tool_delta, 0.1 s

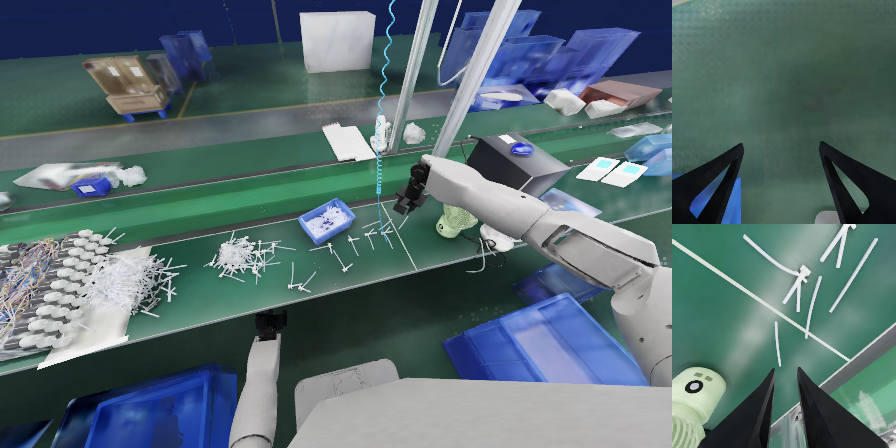R 286 632 544, -1 100 1, -75 -1 66, 26. L -301 1030 236, -21 76 61, 98 17 13, 89. Base. Head -12 53. Camera 710, 0 80 60, 100 0 0

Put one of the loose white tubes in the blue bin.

R497497504500501495501 L500500500500500500499 B500500500
